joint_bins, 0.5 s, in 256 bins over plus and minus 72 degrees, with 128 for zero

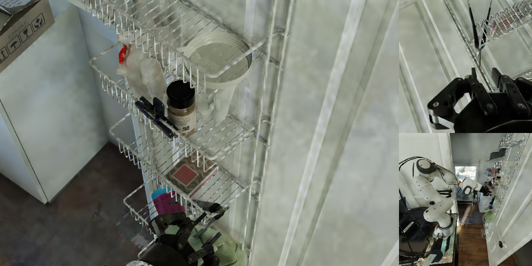R joints -34 -41 71 -155 44 190 37, 513 198 364, 89 -6 -46, 28 86 43, 35. Camera 148 3 1227, 50 29 -82, 50 -87 0

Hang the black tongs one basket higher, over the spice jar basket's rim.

128 128 128 128 128 128 128 101
